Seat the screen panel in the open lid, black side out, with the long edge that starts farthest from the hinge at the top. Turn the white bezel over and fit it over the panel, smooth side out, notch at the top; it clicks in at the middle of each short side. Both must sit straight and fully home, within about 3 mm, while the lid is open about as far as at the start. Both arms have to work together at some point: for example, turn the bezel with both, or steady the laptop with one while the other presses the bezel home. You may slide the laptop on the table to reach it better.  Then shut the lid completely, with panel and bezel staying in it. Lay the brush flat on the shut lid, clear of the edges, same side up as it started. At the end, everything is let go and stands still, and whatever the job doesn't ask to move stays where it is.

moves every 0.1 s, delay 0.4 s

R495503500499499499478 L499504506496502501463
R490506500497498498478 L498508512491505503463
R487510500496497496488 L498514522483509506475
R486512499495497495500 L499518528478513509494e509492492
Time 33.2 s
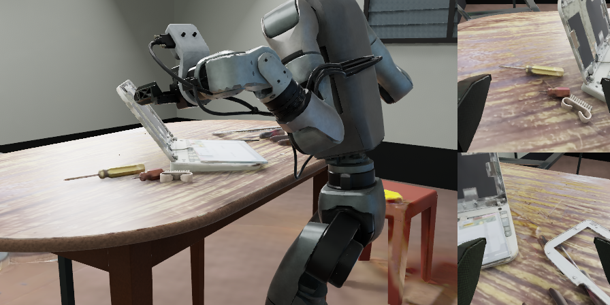C512 R533519569404526509511507599082e592519524 L471519448441522578579496561082e533530431

R481515499494496493500 L501521532475515511500e512490490
R477517498493496492500 L503521534474517513500
R474520497492495491500 L503519535475518516500
R474521497491495491500 L505521533475518516500
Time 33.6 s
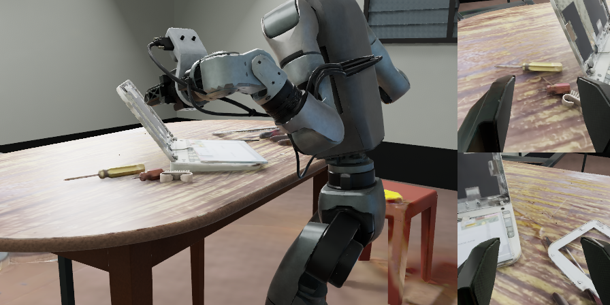C512 R529521569404528506509509599061e591520526 L471522453446528579583505555046e533530431

R473522496491495490500 L506522531476519516500
R474522495490495489500 L507522530476519517500
R474523494490495489500 L509521529477520518500
R475523495491495489500 L510521529478520518500
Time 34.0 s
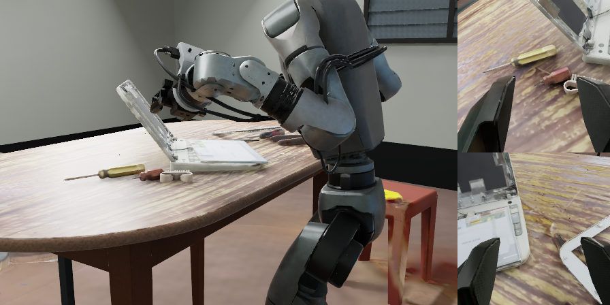C512 R520527568407537496503518598061e587520534 L472530465456545577589534531045e536527429

R475523494492495489500 L512520528479520518500
R476523494492495489500 L512520526480520518500
R477523493493495489500 L514518525481521519500
R479523492494496489500 L515518524482522519500
